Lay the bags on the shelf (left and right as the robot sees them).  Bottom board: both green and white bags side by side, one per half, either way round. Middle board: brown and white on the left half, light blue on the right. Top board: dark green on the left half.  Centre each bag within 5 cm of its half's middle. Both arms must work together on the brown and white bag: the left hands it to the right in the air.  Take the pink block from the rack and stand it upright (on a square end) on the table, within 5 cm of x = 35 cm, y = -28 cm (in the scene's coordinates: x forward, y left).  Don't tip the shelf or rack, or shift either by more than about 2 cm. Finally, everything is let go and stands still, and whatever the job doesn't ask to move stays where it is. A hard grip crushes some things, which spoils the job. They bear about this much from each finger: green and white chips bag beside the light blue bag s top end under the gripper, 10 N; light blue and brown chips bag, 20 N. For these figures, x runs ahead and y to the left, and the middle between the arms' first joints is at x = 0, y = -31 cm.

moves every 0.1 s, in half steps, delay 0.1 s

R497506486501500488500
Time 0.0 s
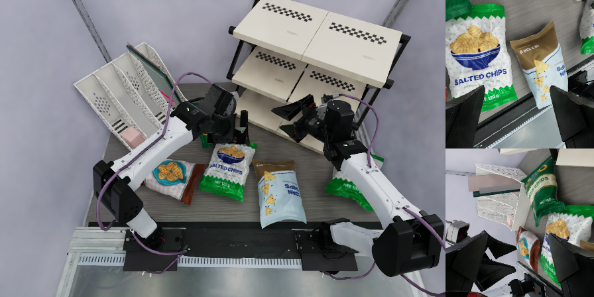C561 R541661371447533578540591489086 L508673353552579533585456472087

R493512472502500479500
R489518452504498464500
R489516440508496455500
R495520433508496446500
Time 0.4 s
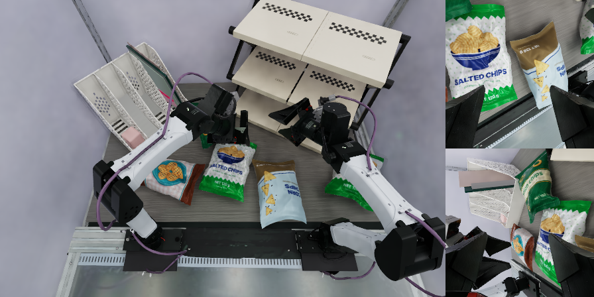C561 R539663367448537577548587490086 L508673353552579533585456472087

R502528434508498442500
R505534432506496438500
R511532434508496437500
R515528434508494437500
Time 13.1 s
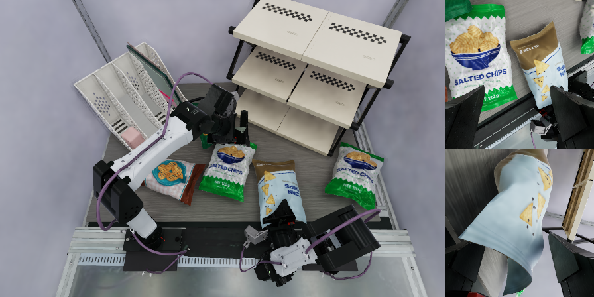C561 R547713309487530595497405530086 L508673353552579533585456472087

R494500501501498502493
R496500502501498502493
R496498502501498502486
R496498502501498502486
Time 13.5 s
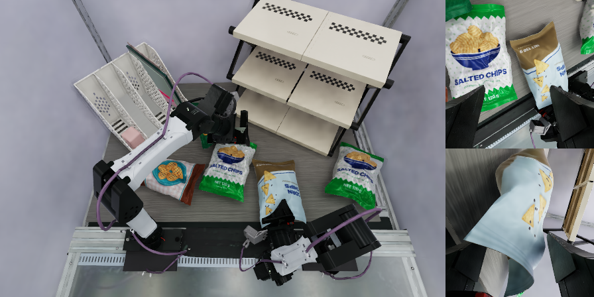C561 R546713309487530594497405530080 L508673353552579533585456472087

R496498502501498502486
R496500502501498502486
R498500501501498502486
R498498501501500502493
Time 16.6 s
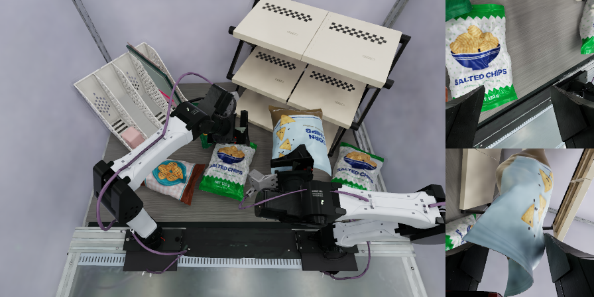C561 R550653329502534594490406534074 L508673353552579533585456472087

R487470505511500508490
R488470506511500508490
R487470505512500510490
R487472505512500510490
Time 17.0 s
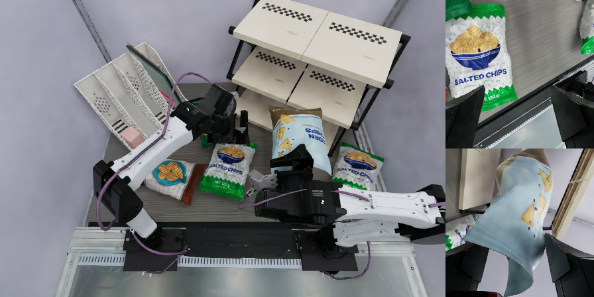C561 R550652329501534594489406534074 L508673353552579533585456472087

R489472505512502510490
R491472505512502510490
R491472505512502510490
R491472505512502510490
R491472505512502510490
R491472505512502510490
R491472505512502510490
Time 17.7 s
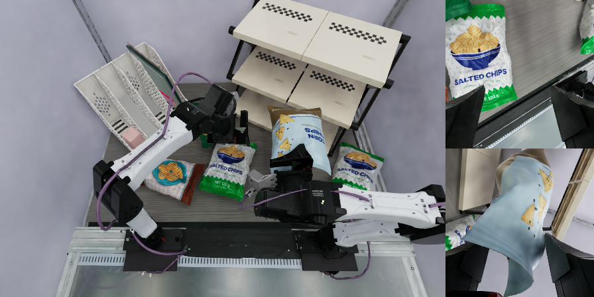C561 R550652329501533594490406533074 L508673353552579533585456472087

R491474505509502509490
R493480504508500507490
R495490503
R496498500
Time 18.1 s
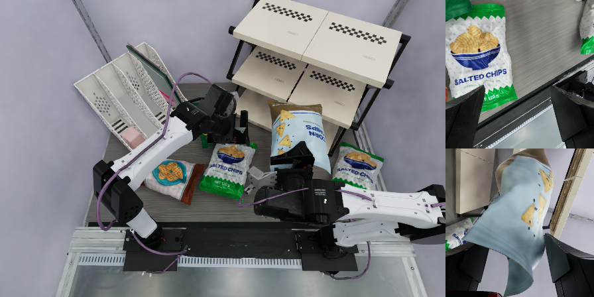C561 R549649330500529596494405529074 L508673353552579533585456472087

hold
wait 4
R514498513501510502490
R527492527502518508490
R543486543505528509490
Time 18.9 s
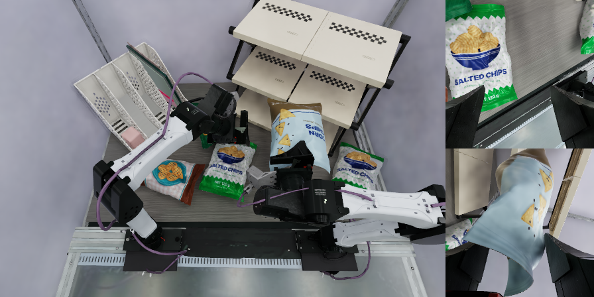C561 R550649331503529596496404529074 L508673353552579533585456472087

R553478554505534511490
R553476563505530509490
R547476570501526506490
R537478571499520507490
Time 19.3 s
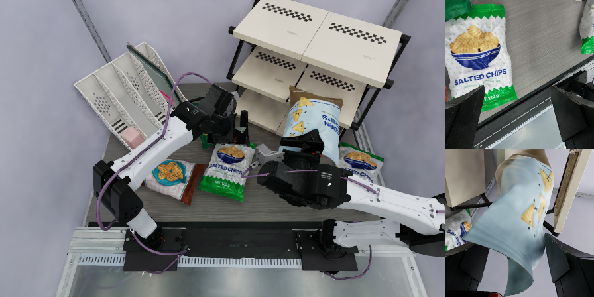C561 R559645339520526594505403526074 L508673353552579533585456472087

R521492579496510506490
R503504589494500510490
R494510598495494512490
R489516605493490508490
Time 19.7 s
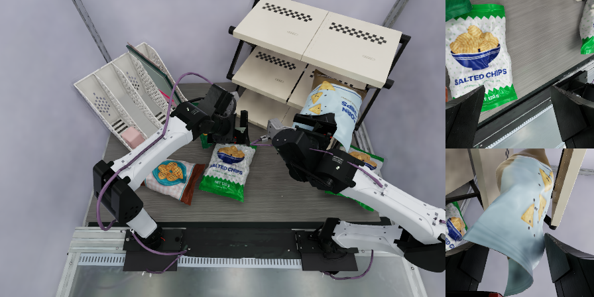C561 R570641351536524590511403521074 L508673353552579533585456472087

R484522609493488504490
R483526612494488501490
R488524612494488501490
R493520609496488500490
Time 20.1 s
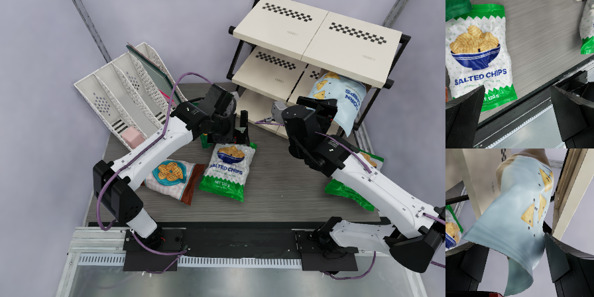C561 R573643362542526587510403524074 L508673353552579533585456472087

R494514602496486502490
R498510596499484507490
R497504589503482510490
R493498578506482512490
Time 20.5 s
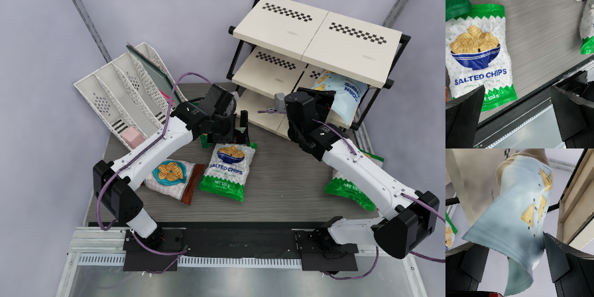C561 R579648375548529583505405530074 L508673353552579533585456472087

R489500571507480514490
R482502566509480513490
R482502561510480515490
R479500556510480515490
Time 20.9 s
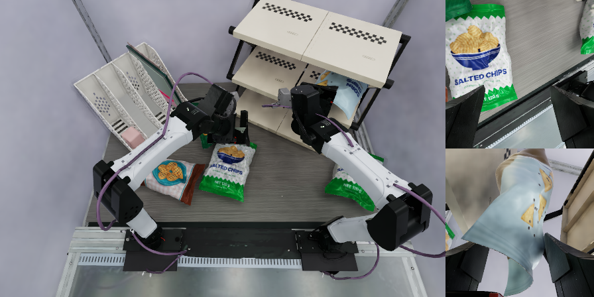C561 R583650381548530582506405531074 L508673353552579533585456472087

R477500552509480513490
R477500548509480513490
R477500548509480513490
R479502547508480512490
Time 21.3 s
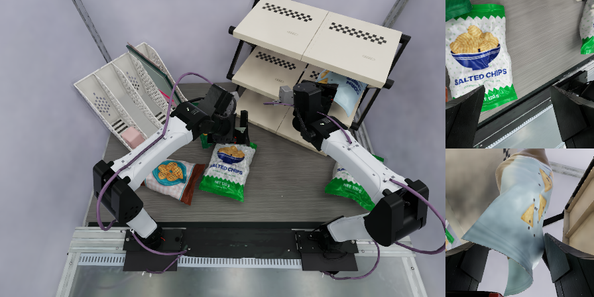C561 R584652384547530583506405531074 L508673353552579533585456472087

R479504547508482512490
R476502541508482512490
R475500538508482512490
R472498533508480512490
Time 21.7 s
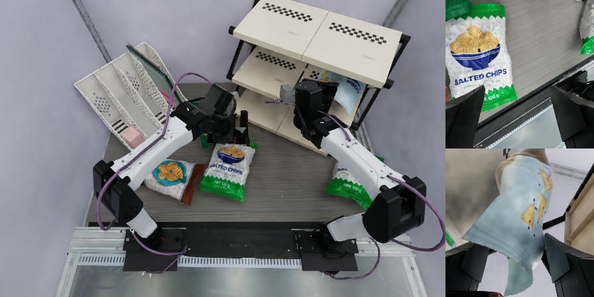C561 R585653385547530583506405531073 L508673353552579533585456472087

R472496533508482512490
R473496530508482512490
R473496530508482512490
R473498530508482512490
R473496530508482512490
R473498530508482512490
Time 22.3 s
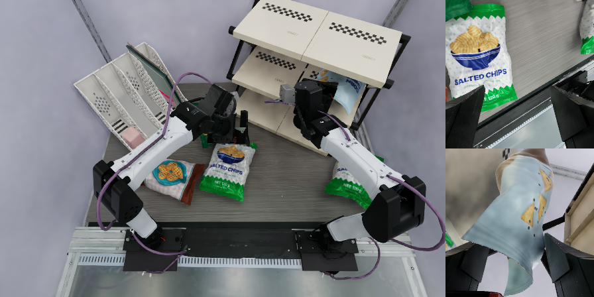C561 R584652386547530583506405531073 L508673353552579533585456472087

R474498529508482512490
R474498529508482512490
R474498529507482510490
R474498529505482511490
R473500527505482511490
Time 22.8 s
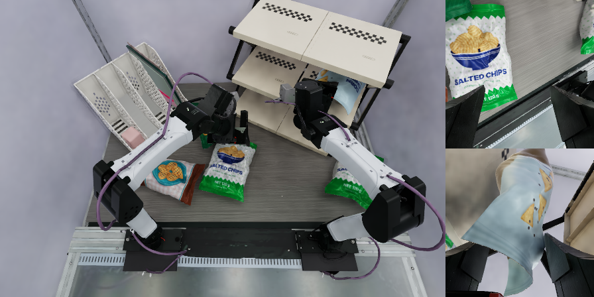C561 R584652386547529583506405530073 L508673353552579533585456472087

R473500527506482512490
R473500527505482511490
R473500527505482511490
R473500527505482511490
R473500527505482511490
R474500529506482512490
R475498526507484510490
R478498523506486508490
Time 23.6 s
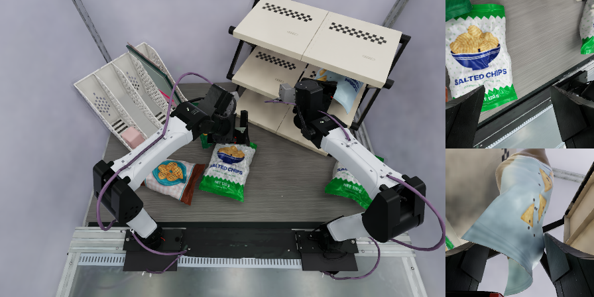C561 R584652387545530584507405530073 L508673353552579533585456472087

R482498518504488507490
R483500515504488507490
R483502515503490505490
R483502515503490505490
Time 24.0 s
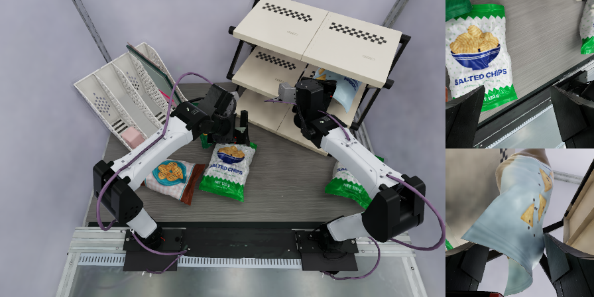C561 R583652388543529585508405529073 L508673353552579533585456472087

R485502514503490505490
R485500514503490505490
R485500514503490505490
R485502514503490505490
R485500514503490505490
R485502514503490505490
R485502514503490505490
R485502514503490505490
R485504514503490505514
R484508513503490505514
R486512512501492506511
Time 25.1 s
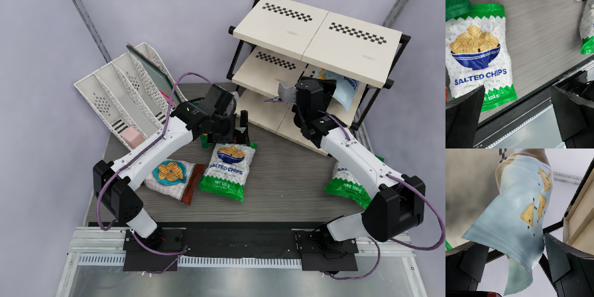C561 R583651388543528586508404527085 L508673353552579533585456472087

R487520509497492504500
R488524508496492502500
R488526508495492503500
R479526490495492503500
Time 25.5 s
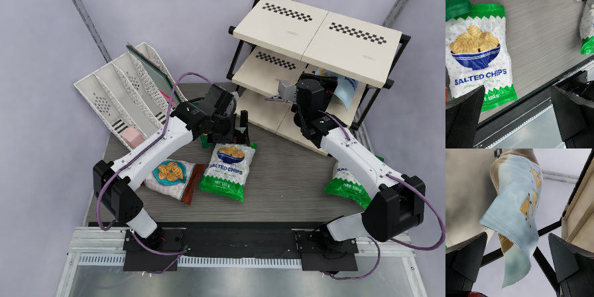C561 R583650389543526587509404525086 L508673353552579533585456472087

R472528472494492501500
R463526449494492501500
R460516431495494503500
R460504413498496505500
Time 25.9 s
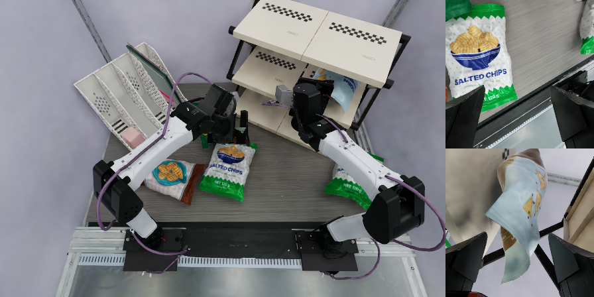C561 R580653386541527587507404527086 L508673353552579533585456472087

R464508404
R475522421492500502500
R481526420492502502500
R487526414495504503500
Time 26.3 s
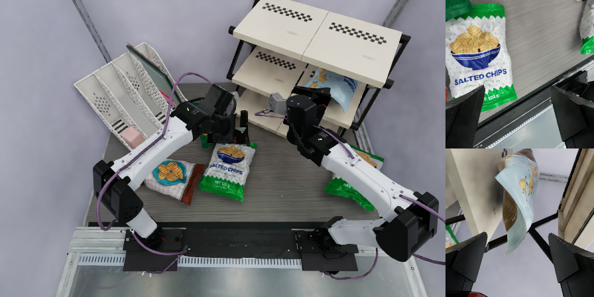C561 R573649375538525589509403523086 L508673353552579533585456472087

R489524418495502503500
R511504425506502512500
R538490438517504520500
R552484444524504526500 L526510489498494496500
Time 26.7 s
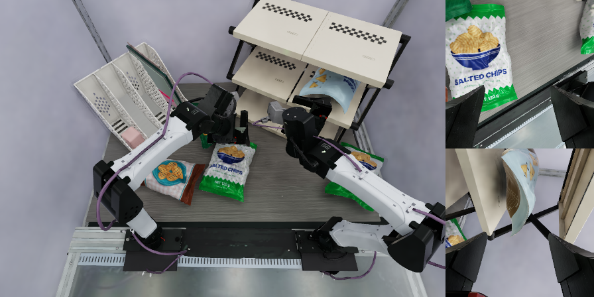C561 R573647364537522590514403518086 L508673353552579533585456472087

R551474451529502530500 L552520478495490491500
R532482470522500525500 L553520480495488491500
R526488480520500521500 L565524478495484487500
R520498485516496519500 L570524487496478484500
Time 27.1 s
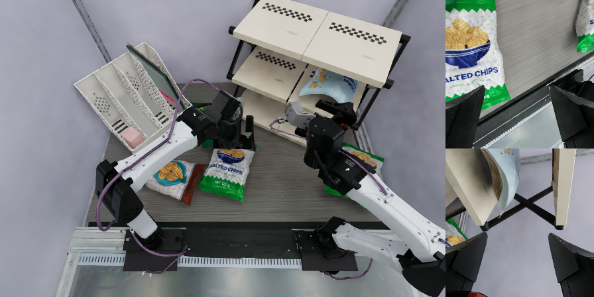C561 R580640357537513592526404503086 L514675349553579531584453473087

R521502485516496519500 L576528486496476484500
R522492482522494520500 L583532482495476482500
R518486482524492521500 L587530482496474479500
R513490486523490519500 L587530482497472477500
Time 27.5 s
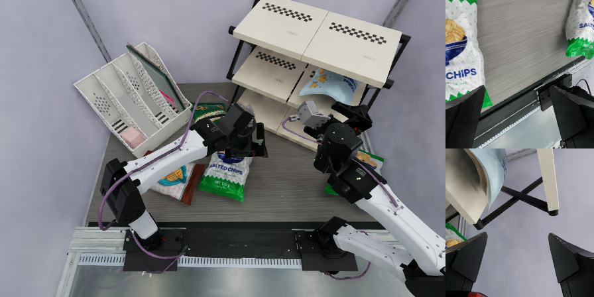C561 R586636352540504592537408488086 L526680343556576533583447482087

R503500496514488513500 L566520493499474480500
R503498496514486511500 L567518495498474479500
R501498497514486511500 L571518495500472478500
R505496493518486513500 L583524486498472474500
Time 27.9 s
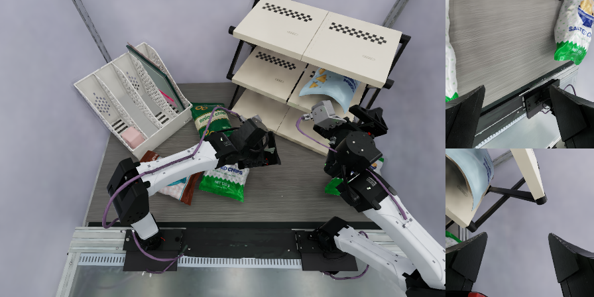C561 R591632349540497592543413478086 L536684339559572537579440490087

R500498496514486511500 L566522488499478480500
R497498499516486510500 L568522488498478479500
R494500501515484508500 L570518491498474474500
R497500499516486510500 L580522486498470470500
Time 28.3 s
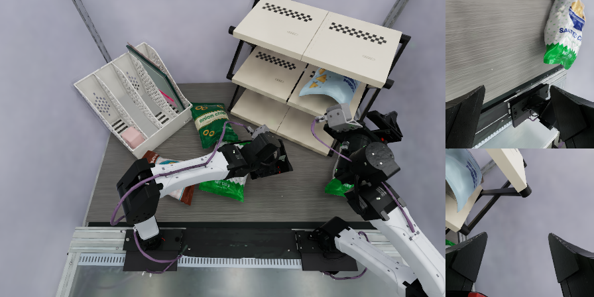C561 R595628345541489591549419468086 L545688334562569538575434496087

R491504505512484505500 L563522488499476476500
R485508510506484504500 L566520484498476474500
R478516518500484500500 L569514489500474469500
R473522523497484499500 L579516487500472464500
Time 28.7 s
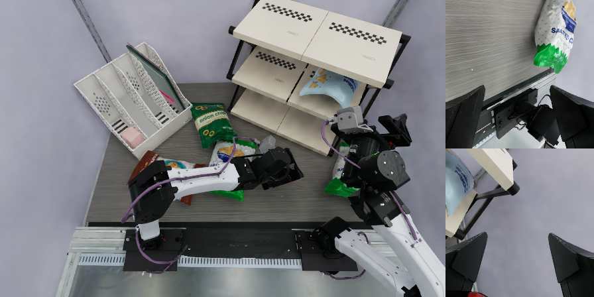C561 R597625343542484589552423462086 L555693329565564542569427504087

R475522522496484497500 L584526479497470463500
R475522522496486497500 L587526473496472462500
R474524520495486498500 L579516479498472461500
R474524520495486498500 L579510487498470456500
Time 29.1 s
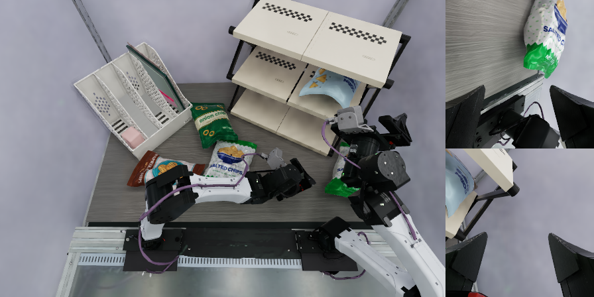C561 R597625343542483589552424461086 L567700323568556547558420511087

R474524520494486496500 L582502489498470452500
R476524519494486496500 L574496491499472454500
R476524519494486496500 L572488492497474454500
R476524519495486498500 L569470498498476456500
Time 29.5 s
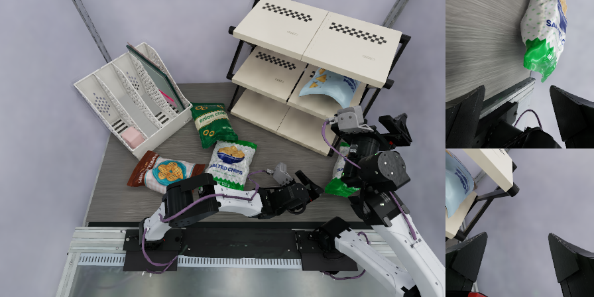C561 R597625343542483589552424461086 L577710317571548552545413519087

R476524519494486496500 L567458504499478455500
R474524520494486496500 L553460507499480462500
R474524520494486496500 L542470508500484469500
R474524520494486496500 L536476509498486474500
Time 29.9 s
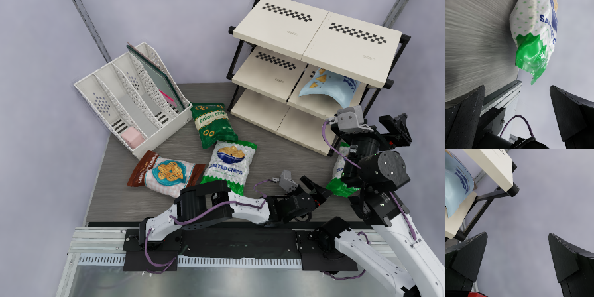C561 R597625343542483589552424461086 L584709316573539556532408522087

R476524519494486496500 L534476509500486478500
R476524519494486496500 L531476509499488480500
R478522518495488498500 L530478505499490480500
R481520516495488498500 L529480503500490482500
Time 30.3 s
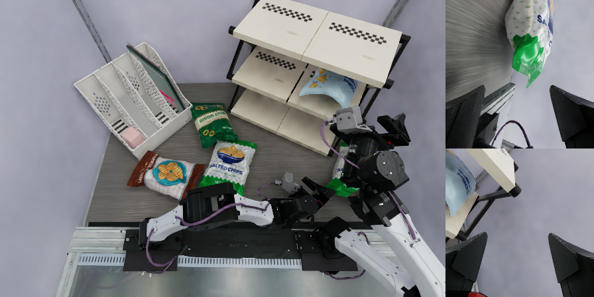C561 R597626343541483590552424462086 L588709317573535559525406525087

R481520516495490498500 L527484504500490482500
R481520516495490498500 L522482504499492485500
R480520515494490496500 L516480505500494487500
R482520514494490496500 L512476505501494488500
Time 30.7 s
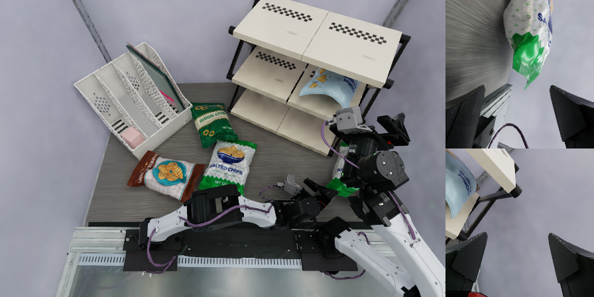C561 R596626343540483590553424462086 L590710317573533559521406526087

R483520515494490496500 L512474505502494490500
R483520515494490496500 L510476506502494490500
R482520514494490496500 L510478506502494490500
R480520515494490496500 L510478506503494492500
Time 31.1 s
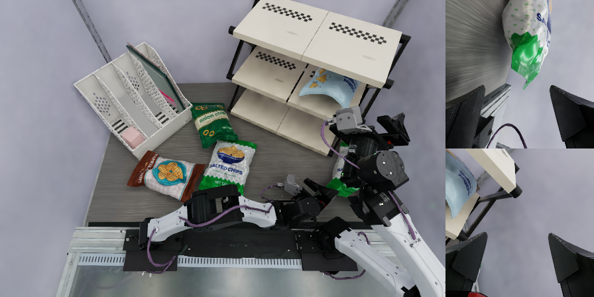C561 R596626343540483590553424462086 L590710317573532560520406526087

R482520514494490496500 L510480506503494492500
R483520515494490496500 L510480506501494493500
R483520515494490496500 L509480504501496493500
R482520514494490496500 L509480504501496493500
R482520514494490496500 L509482504501496493500
R482520514494490496500 L509482504501496493500
R482520514495490498500 L509482504501496493500
R482520514494490496500 L509482504501496493500
R482520514494490496500 L509482504501496493500
R484520513494490496500 L508484503502496495500
R484520513494490496500 L505490502502496495500
